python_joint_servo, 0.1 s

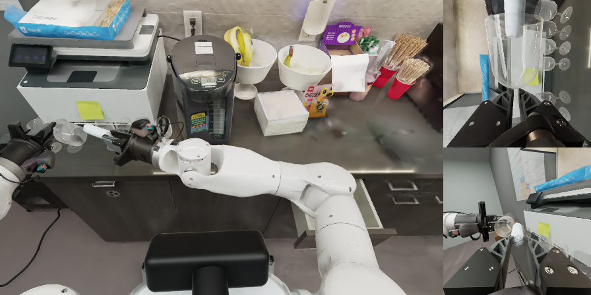R joints -22 -71 10 -103 82 9 -19, 437 262 249, 44 89 -10, 87 -45 -19, 13. L joints 7 19 5 -117 2 -2 -1, 471 421 242, 96 -16 -22, -22 0 -98, 7. Camera -5 1 756, 61 -6 -79, -5 -100 4
right.servo_j([-0.390, -1.244, 0.182, -1.796, 1.432, 0.159, -0.336])
right.gripper.move(0.013)
left.servo_j([0.115, 0.336, 0.085, -2.034, 0.034, -0.032, -0.013])
left.gripper.move(0.007)

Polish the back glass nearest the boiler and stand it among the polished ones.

right.servo_j([-0.391, -1.243, 0.182, -1.797, 1.430, 0.157, -0.331])
right.gripper.move(0.000)
left.servo_j([0.114, 0.331, 0.083, -2.055, 0.032, -0.006, -0.016])
left.gripper.move(0.000)
